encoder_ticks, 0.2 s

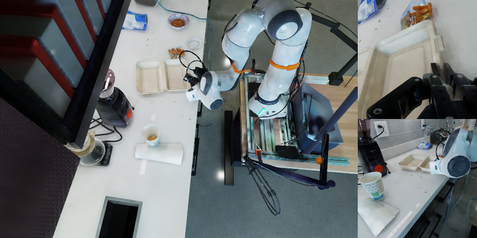R joints -18 10 29 -154 -101 115 18, 442 -107 25, 45 -79 -42, -81 -17 -56, 13. Camera 407 732 1114, 5 -45 -89, -100 -9 -1
1848,2157,2374,291,894,3352,2251,13

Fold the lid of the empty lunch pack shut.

1853,2169,2370,298,891,3345,2255,0
